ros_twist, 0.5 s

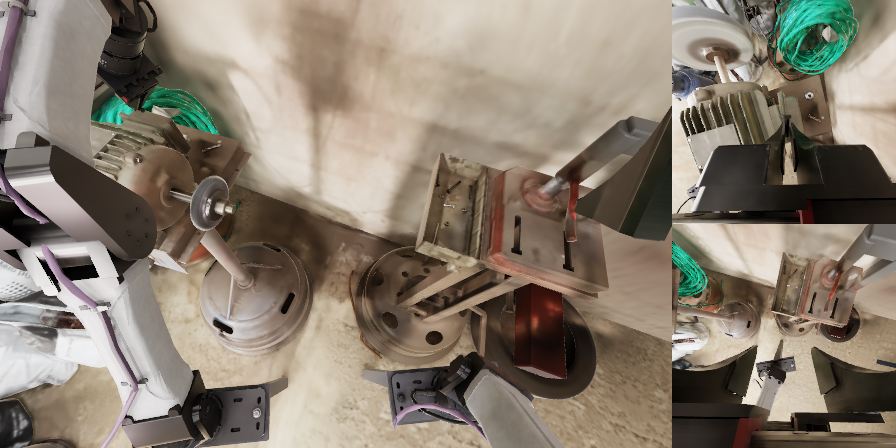R 163 -288 1355, 69 -14 -71, -20 -98 0, 87. L 503 323 1221, 38 60 -70, 82 -57 -5, 8. Camera 60 8 1552, 46 -7 -88, -8 -100 4

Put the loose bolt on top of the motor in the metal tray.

right_twist: {linear: {x: 0.000, y: 0.000, z: 0.000}, angular: {x: 0.00, y: 0.00, z: 0.00}}
right_gripper: {position: 0.087}
left_twist: {linear: {x: 0.000, y: -0.001, z: 0.002}, angular: {x: 0.00, y: 0.01, z: 0.01}}
left_gripper: {position: 0.000}
